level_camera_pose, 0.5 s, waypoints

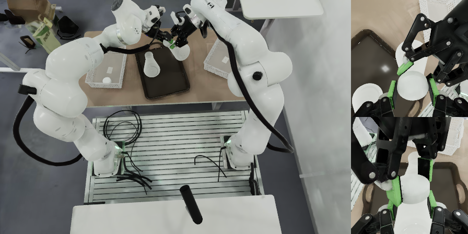R -38 904 785, -74 63 -25, -32 0 95, 47. L -55 880 780, 54 82 18, 77 -40 -49, 53. Camera 1143, -1 93 36, 100 1 0
R491726446426563475468500595047 L486720445554582518577460451053

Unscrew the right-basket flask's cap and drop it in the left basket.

R491726446427563475468500595007 L485717444554582518582454466013
